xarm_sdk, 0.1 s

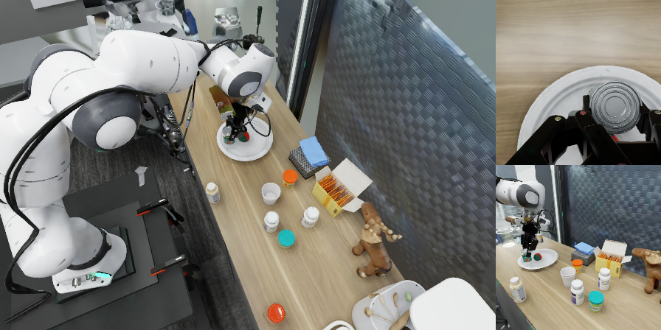R 522 241 70, -36 0 -93, 0 100 -1, 44. Camera 355 -364 873, 19 48 -85, 93 -37 0
arm.set_servo_cartesian([521.8, 240.7, 69.6, -179.7, -21.4, 179.7])
arm.set_gripper_position(425)

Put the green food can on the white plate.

arm.set_servo_cartesian([528.3, 245.4, 57.8, -180.1, -21.6, 180.3])
arm.set_gripper_position(36)
